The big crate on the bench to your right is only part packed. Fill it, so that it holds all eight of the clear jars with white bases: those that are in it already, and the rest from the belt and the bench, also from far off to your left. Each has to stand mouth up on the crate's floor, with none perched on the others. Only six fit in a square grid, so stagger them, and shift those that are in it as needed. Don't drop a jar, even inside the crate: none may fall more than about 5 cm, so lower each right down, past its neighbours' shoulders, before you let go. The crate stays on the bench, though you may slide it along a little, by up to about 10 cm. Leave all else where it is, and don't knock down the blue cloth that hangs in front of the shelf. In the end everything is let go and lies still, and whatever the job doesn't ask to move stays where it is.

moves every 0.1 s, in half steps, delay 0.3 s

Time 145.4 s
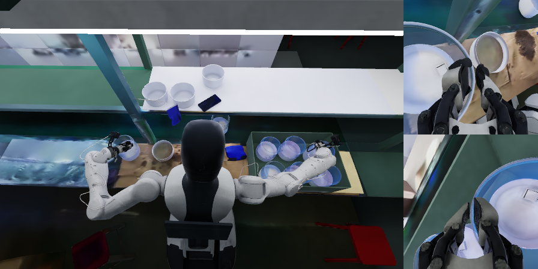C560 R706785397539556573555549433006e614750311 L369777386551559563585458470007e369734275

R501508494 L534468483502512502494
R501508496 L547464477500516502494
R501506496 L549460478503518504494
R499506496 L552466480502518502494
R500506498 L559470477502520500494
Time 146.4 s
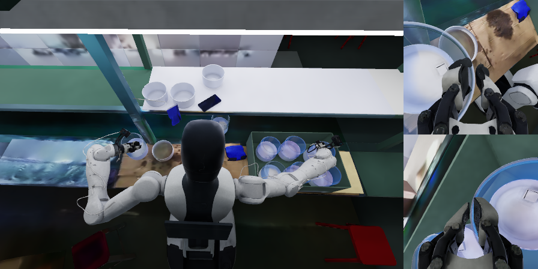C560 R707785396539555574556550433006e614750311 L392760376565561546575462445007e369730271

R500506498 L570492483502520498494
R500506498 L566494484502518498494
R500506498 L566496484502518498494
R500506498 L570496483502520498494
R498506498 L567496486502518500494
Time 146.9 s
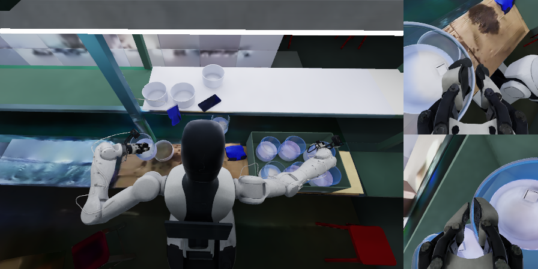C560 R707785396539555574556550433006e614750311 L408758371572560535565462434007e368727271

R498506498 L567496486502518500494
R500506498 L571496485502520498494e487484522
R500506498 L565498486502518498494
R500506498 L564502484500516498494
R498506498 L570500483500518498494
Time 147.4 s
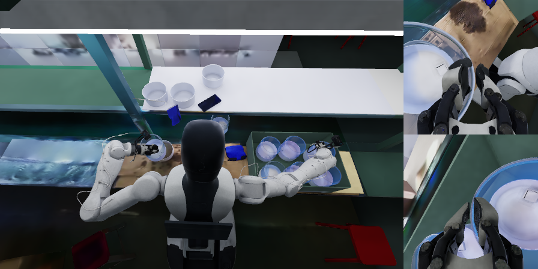C560 R707785396539555574556550433006e614750311 L425758367577559524553462425007e366725274

R498506498 L566498484502518498494
R498506498 L567500486502516500494
R500506498 L571502489500514500494
R500506498 L567500488500514498494
R498506498 L566504492500514498494
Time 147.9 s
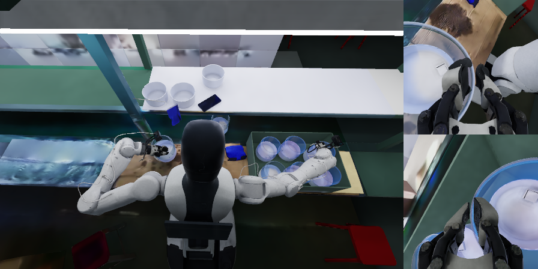C560 R707785396539555574556550433006e614750311 L442759363580559512541461417007e363720283

R498506498 L570508497500512498494
R498506498 L564508496498510500494
R500506498 L563510500498508500494
R500506498 L568514508
R498506498 L562516507498504500494
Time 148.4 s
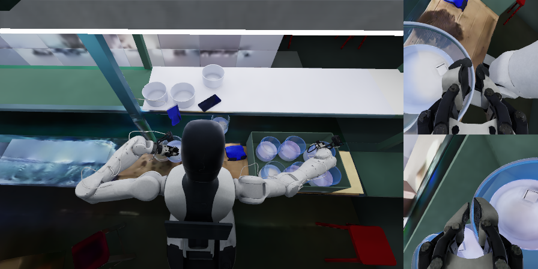C560 R707785396539555574556550433006e614750311 L457760362582558505533460414007e360713296

R498506498 L561520505
R498506498 L564522510496500501494
R498506498 L558522507
R498506498 L560520509498498500494
R498506498 L565520514498496500494
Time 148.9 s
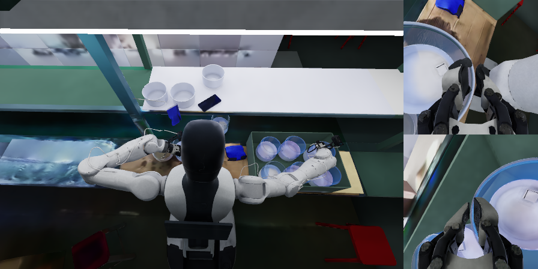C560 R707785396539555574556550433006e614750311 L473764365582558502531459414007e363702317

R498506500 L560520509
R498506500 L558520511498496500494
R500506500 L565522514498494500494
R500506498 L560520511498496500494
R498506498 L561520513498496500494
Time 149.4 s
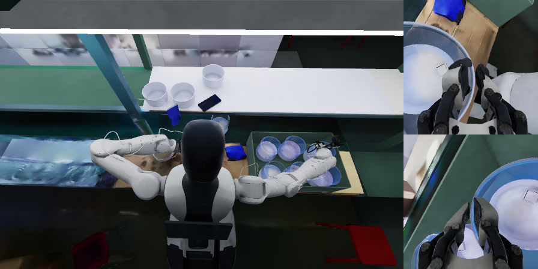C560 R707785396539555574556550433006e614750311 L489770368581559504535458416007e374695339

R498506498 L561520517500494500494
R498506498 L559516513500494500494
R500506498 L537508506e541492532
R500506498 L530506508e536488525
R498506498 L528508512500498500494
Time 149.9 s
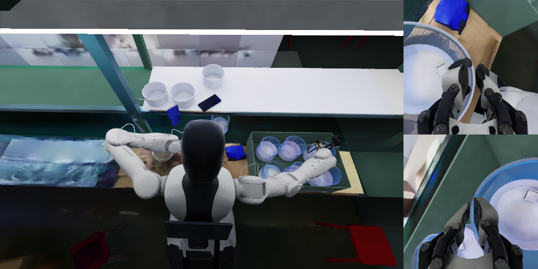C560 R707785396539555574556550433006e614750311 L504775372580560508540457419007e386696353

R498506498 L528508512
R498506498 L525506506500498498494
R500506498 L521502507
R500506498 L517502505500498500494e526488512
R498506500 L517500505e526484512
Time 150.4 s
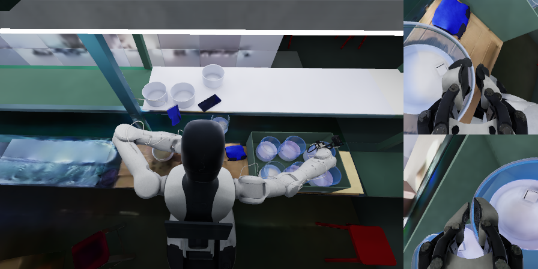C560 R707785396539555574556550433006e614750311 L511778373580560508541457420007e394696359

R498506500 L515502506
R498506498 L513502508500498500494
R498506498 L513500508
R498506498 L509498505
R498506498 L504498501e509492503
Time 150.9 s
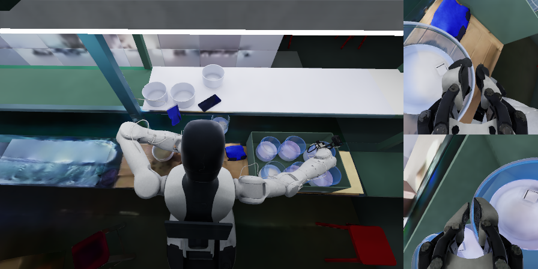C560 R707785396539555574556550433006e614750311 L514779374579561509543456421007e399695361

R500506498 Le506492501
R500506500 L502496502
R498506500 L502496502
R498506498 L502496502
R498506498 L502496502
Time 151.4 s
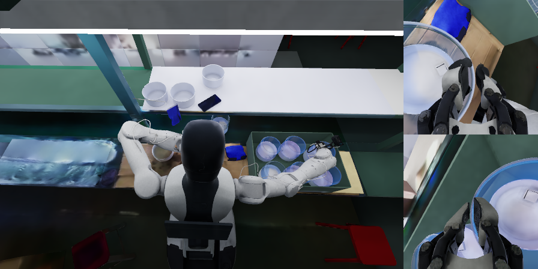C560 R707785396539555574556550433006e614750311 L515779374579561509543456421007e400694362

R498506498 L502496502
R498506498
R498506498
R498506498
R498506498
R498506500 L498518500502498498494
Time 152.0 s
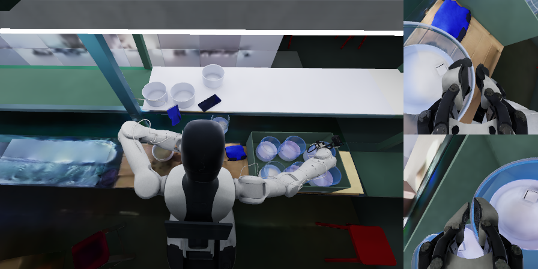C560 R707785396539555574556550433006e614750311 L515779375579560509543456421007e400694362

R498506500 L496534501
R498506498 L493544497
R500506498 L496526499
R500506498 L498520498e517494507
R498506498 L496522501e521492507
R498506498 L494522501500500500494
R498506498 L494518501
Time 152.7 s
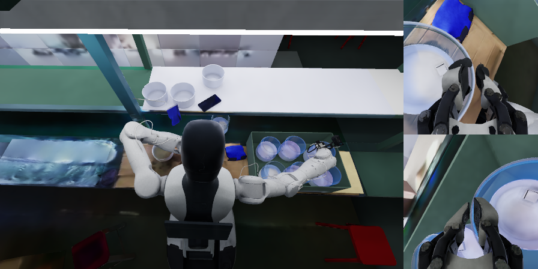C560 R707785396539555574556550433006e614750311 L515785375580559511543456421007e402698364

R498506500 L498520498
R498506500 L498520498e519496507
R498506498 L498518498e521492507
R500506498 L496512499
R500506498 L496506501
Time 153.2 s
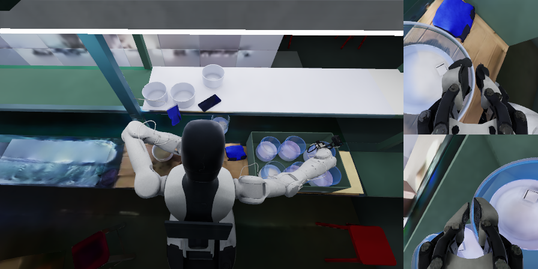C560 R707785396539555574556550433006e614750311 L514788375581558511543456421007e404698365

R498506498 L496504503
R498506498 L496504503
R498506500 L496504503
R498506500 L496504503
R498506498 L496504503
R498506498 L498504500
R498506498500500502529 L498504500500498500528
R498506498500500502529 L498504500500498500528
R498502500500500502522 L498504498498500500521
R501492504502500500505 L500500498500500500505
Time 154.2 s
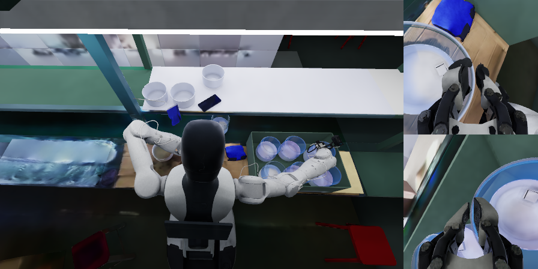C560 R707785396539555574556550433009e614750311 L514790375581558511542456421009e407697365

R501492504
R502494502
R500494502
R501478494 L490474504
R502464486 L481448507
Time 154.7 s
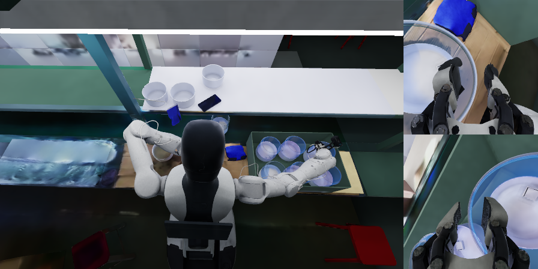C560 R707787396538556573555550433033e614750310 L514790375580559511543456421033e406696365

R503454479 L465428511502498498500
R503448477 L457422507506496497500
R487452484498494498500 L443444497506496497500
R474460492498490498500 L435466488
R475474496498492498500 L446484490502498500500
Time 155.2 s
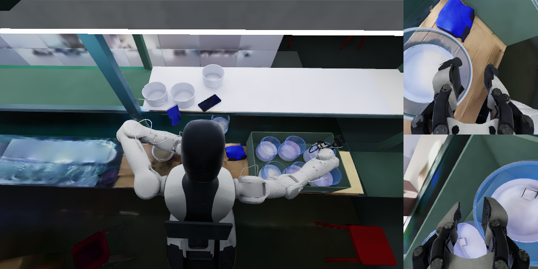C560 R707778393538556574555550433033e614750307 L508778376581557513544456421033e398690359

R470484501500492498500 L444496492
R457490507498490498500 L435506486504498499500
R460494506498492500500 L440510489
R460496506498492500500 L444514489502498502500
R455500507498492500500 L437520487504498501500
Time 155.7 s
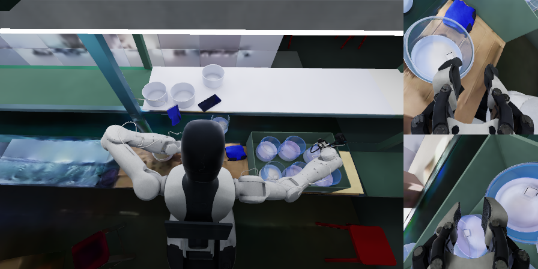C560 R699771393533556576561549437033e614752303 L493775373581556515544459420033e384686348

R457500509500492498500 L444520489e454522449
R457502507500492498500 L442518489502496500500e453526443
R453504507498490500500 L435518488504496501500
R457504507498492500500 L442518489
R457502507500492498500 L440510493504494499500
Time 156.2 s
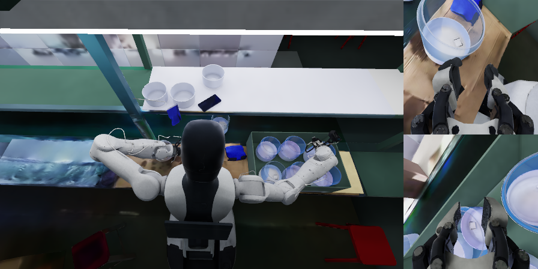C560 R690770395529557577565548441033e611756301 L480779370581556518544461419033e374689337

R451504508500492498500 L433508496506492501500
R456506505498492500500 L441504499504492499500
R456504505498492500500 L442492503504492499500e482508426
R452504505500492498500 L431488509506490501500e507444469
R457504507500492498500 L435486514506492501500
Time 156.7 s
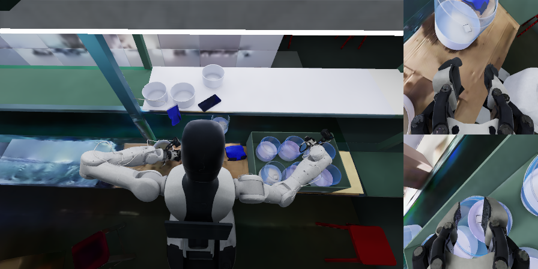C560 R678770397523557579570547446033e608761299 L464782367580556522548464420033e364694319

R456506505498492500500 L429490513505492505500
R454506505498492500500 L433486512505492503500
R456508505500492500500 L437488512503494504500
R474508504e499500482 L461494508
R478508503e501498482 L469494509503496504500
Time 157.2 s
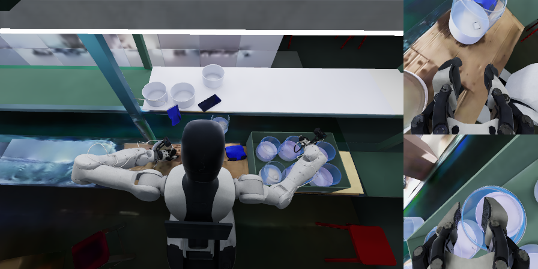C560 R668770398518557580573546450033e605764297 L449779369579554530552467422033e365685311

R480508501498498498500 L471490507
R478506501498496498500 L469490507503496504500
R482508501 L473494508
R484508500498496500500 L479494505
R486508502 L481494507502498502500
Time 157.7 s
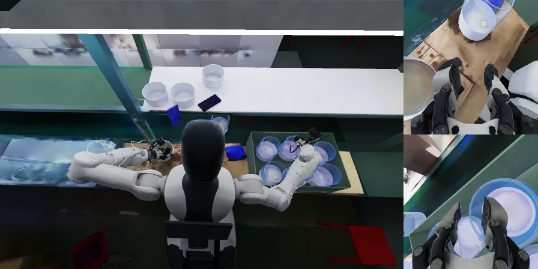C560 R661771399516557581575546453033e604765294 L440777370577555533556468423033e369677310

R488506502 L483496507
R488506502 L483496505502498502500
R490506500e502496488 L483494505
R492504499500498500500e504496487 L486496504
R496504499 L492498503
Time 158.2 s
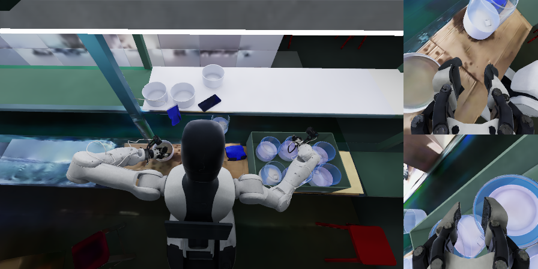C560 R658772400514557581576546454033e603766293 L436776371576555535557470424033e370674310

L496498503
hold
hold
hold
hold
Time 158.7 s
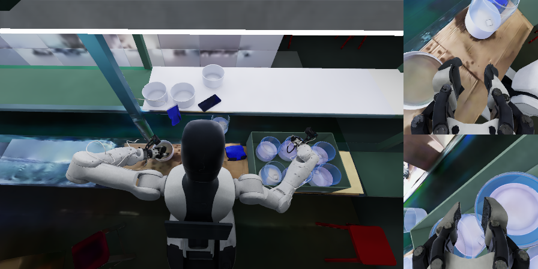C560 R656772400513557581577546455033e603766291 L434775372575555535557470424033e371673309

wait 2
R495522507
R492540513
R488548514
R491532509
R495524509
R497520509
R497520509
R497516509
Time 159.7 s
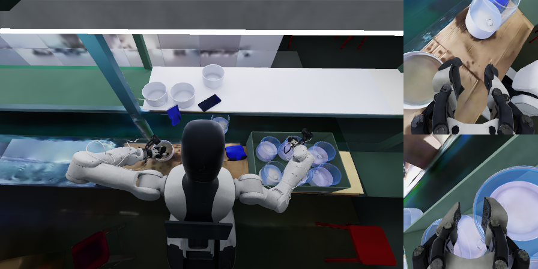C560 R655780403513557581577546455033e601768292 L434775372575555535558471424033e371673309

R499516506
R497514507
R499514506
R497512507
R499508504
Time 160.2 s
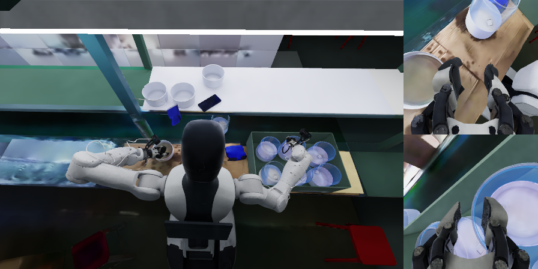C560 R654784404513557581577546455033e600768292 L434775372575555535558471424033e371673309

hold
hold
hold
R500500500498500502466
R500500500498500502466
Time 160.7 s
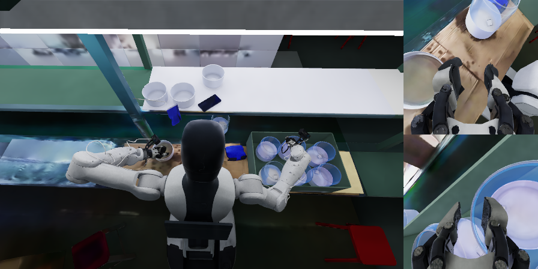C560 R654786405513557581577546455033e600769293 L434775372575555535558471424033e371673309

R500500500500500500479
R502500500500500500495
R502500500500500500495
R500500500500500500495
R506492499
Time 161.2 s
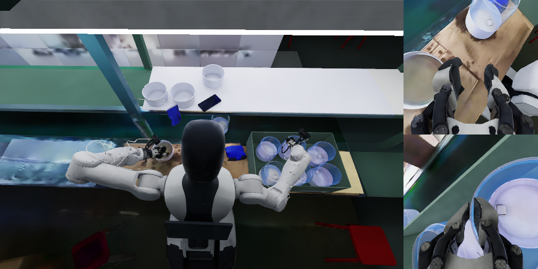C560 R654786405513558581576546455006e600768293 L434775372575555535558471424033e371673309

R510484500
R527484504502500502495
R535490507
R537494506504502501495
R530494508
R521494507504500501495
R517494505
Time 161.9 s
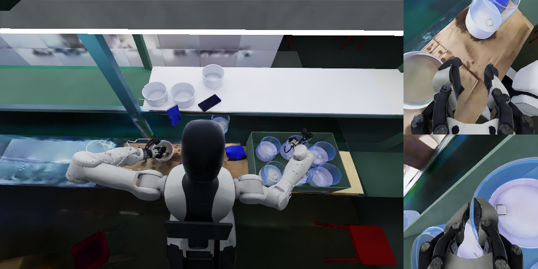C560 R660785406512557581576547455006e603766295 L434775372575555535558471424033e371673309

R517494505
R513494506
R511498504504502501495
R509502505
R509504503
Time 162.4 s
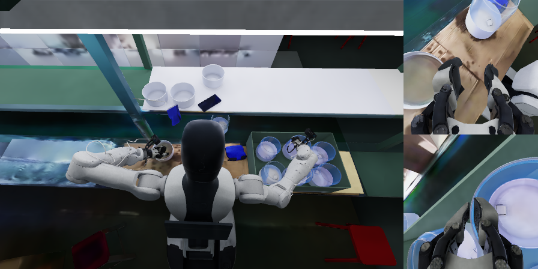C560 R664785407512557582575548456006e604765298 L434775372575555535558471424033e371673309

R504504501
hold
hold
hold
hold
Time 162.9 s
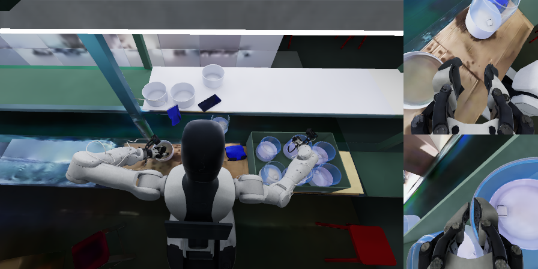C560 R665785407512555583575550456006e605765298 L434775372575555535558471424033e371673309

hold
R502502498500500500529
R502502498500500500529
R500500500500500500523
R498498500500498500505
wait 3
R504474489
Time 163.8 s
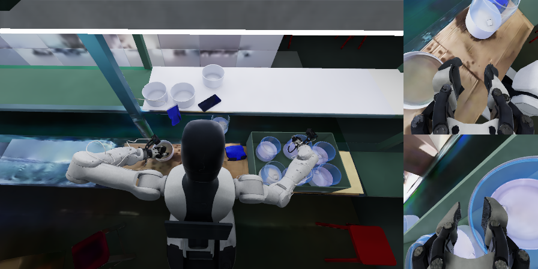C560 R665786407512555583575549456033e605764298 L434775372575555535558471424033e371673309

R509448480
R511428466500506498500
R507428456500510498500
R499450441500510498500
R494474432500512498500
R491494443498510498500
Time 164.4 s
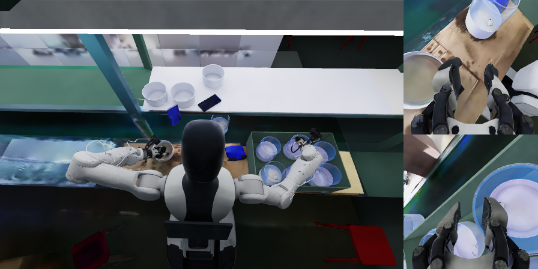C560 R667774401514555582574549454033e605764295 L434775372575555535558471424033e371673309

R489498441500510498500
R487500431500512500500
R488504437498512500500
R488504437498512498500
R485504431498512500500
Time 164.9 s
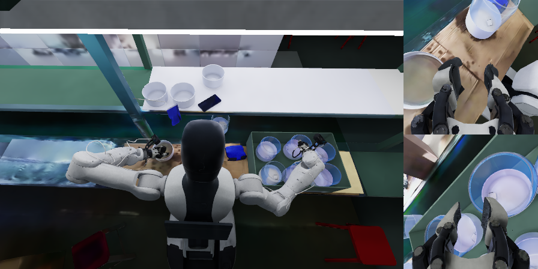C560 R665770387522555580570549448033e601767286 L434775372575555535558471424033e371673309

R488506437498512500500e469506446
R488506437498512498500e467502444
R488508433498512498500
R488506437498510500500
R492504463500506500500
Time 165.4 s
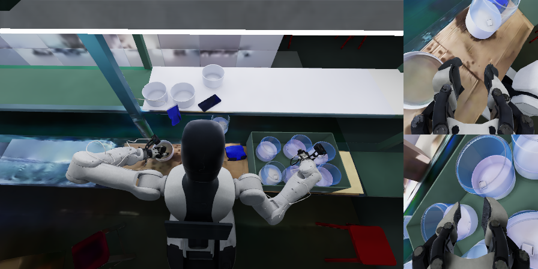C560 R662771370531556577564547439033e591771275 L434775372575555535558471424033e371673309

R493504471500506500500e483494468
R493506471500506500500e482492464
R495508468498506500500
R496508474
R497504480500504500500
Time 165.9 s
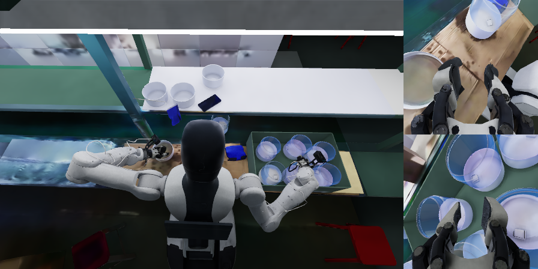C560 R660772360536556574560547435033e585772267 L434775372575555535558471424033e371673309

R495504483
R496502484500504498500e491492479
R498502484e492490477
R496506484498502500500
R498504488
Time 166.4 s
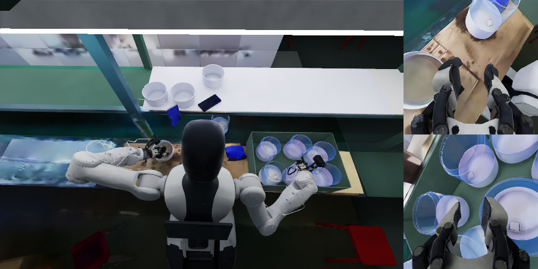C560 R659773355539556573557547433033e581772263 L434775372575555535558471424033e371673309

R499500494
hold
hold
hold
R497524505
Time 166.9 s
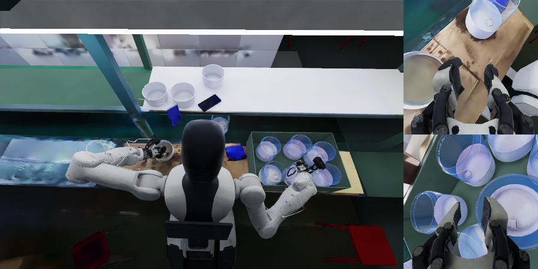C560 R658774353539557572557547432033e580771260 L434775372575555535558471424033e371673309

R496544511
R494550511
R493534509
R498526510
R500522512
R500522510
